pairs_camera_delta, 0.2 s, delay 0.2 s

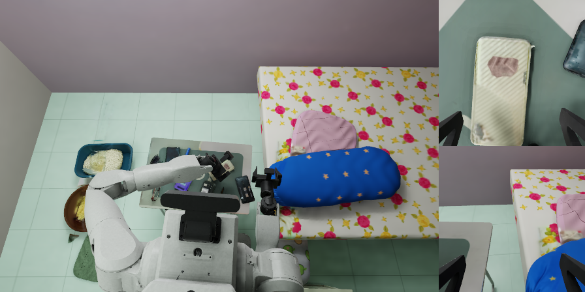R 230 115 1259, 9 -70 71, 100 7 -6, 90. L 7 125 1363, 31 21 93, 59 72 -36, 90. Camera 1362, 1 -40 -92

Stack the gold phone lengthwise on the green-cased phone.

R: grip=-1 | L: position x=+0 y=-15 z=+21 rotation rx=-2.6 ry=-6.9 rz=+8.3 grip=-1
